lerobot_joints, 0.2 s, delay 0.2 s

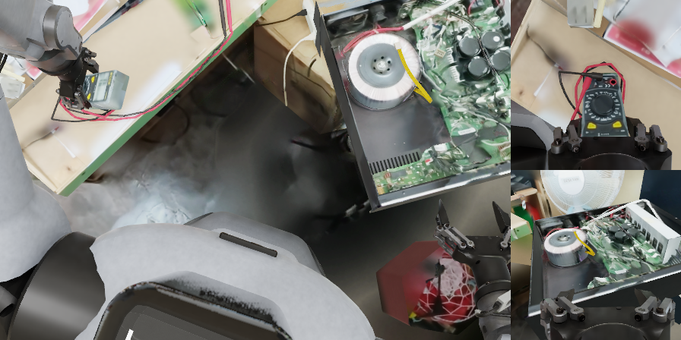R joints -117 72 71 136 23 -32 -38, 295 -326 141, 78 22 -59, 28 -96 1, 90. L joints 110 72 -6 -117 108 11 -9, 295 383 66, 0 0 -100, 99 14 0, 63. Camera 109 -8 1002, 14 5 -99, 32 -95 0
{"right_j1.pos": -117.4, "right_j2.pos": 71.7, "right_j3.pos": 70.7, "right_j4.pos": 136.0, "right_j5.pos": 23.3, "right_j6.pos": -32.1, "right_j7.pos": -37.5, "right_grip.pos": 100, "left_j1.pos": 110.1, "left_j2.pos": 72.4, "left_j3.pos": -5.9, "left_j4.pos": -117.2, "left_j5.pos": 108.3, "left_j6.pos": 11.3, "left_j7.pos": -9.5, "left_grip.pos": 70}

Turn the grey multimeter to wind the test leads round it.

{"right_j1.pos": -117.4, "right_j2.pos": 71.7, "right_j3.pos": 70.7, "right_j4.pos": 136.0, "right_j5.pos": 23.3, "right_j6.pos": -32.1, "right_j7.pos": -37.5, "right_grip.pos": 100, "left_j1.pos": 110.5, "left_j2.pos": 73.6, "left_j3.pos": -3.8, "left_j4.pos": -118.2, "left_j5.pos": 143.4, "left_j6.pos": 15.2, "left_j7.pos": 0.4, "left_grip.pos": 58}
